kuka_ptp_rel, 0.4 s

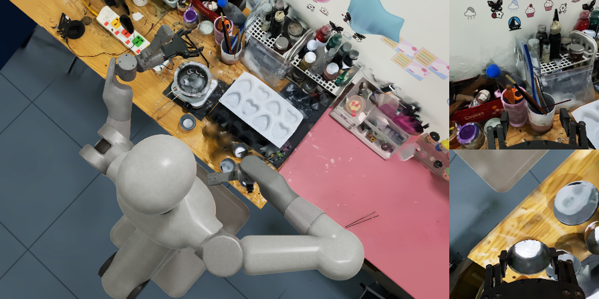R joints 99 46 -121 -132 5 35 61, 236 -125 60, 1 0 -100, 64 77 0, 58. L joints 4 13 -31 -126 0 50 -49, 457 322 236, 92 -25 -29, -27 -96 -2, 70. Camera 62 -170 1487, 14 13 -98, 66 -75 0

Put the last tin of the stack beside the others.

R: PTP_REL {A1 -3.57, A2 -2.72, A3 -0.90, A4 2.24, A5 -1.12, A6 1.38, A7 -2.39}
R: GRIP(70.4)
